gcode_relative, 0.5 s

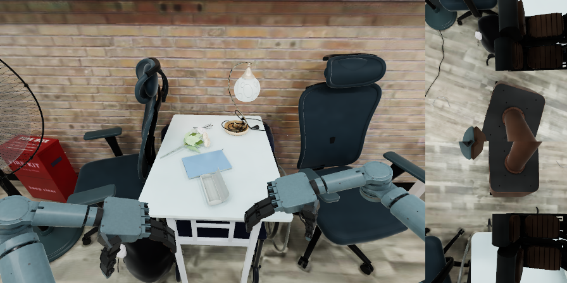R 397 -219 109, -16 -30 -94, -44 -83 34, 144, tips -79 -42 124, -124 -202 93, -100 -217 87, -14 -81 61, 5 -92 53. L 317 213 107, -24 38 -89, 59 -68 -44, 146, tips -82 47 121, -118 210 87, -92 222 83, -12 82 61, 8 92 53. Base. Head 0 36. Camera 54 -2 661, 82 0 -58, 0 -100 0

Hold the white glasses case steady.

T1 G91 G1 X0.0 Y0.0 Z0.0 A0.0 B0.0 C0.0 S144.7
T2 G91 G1 X0.0 Y0.0 Z0.0 A0.0 B0.0 C0.0 S146.7
M100 (base) 25.2 -1.3 0.1
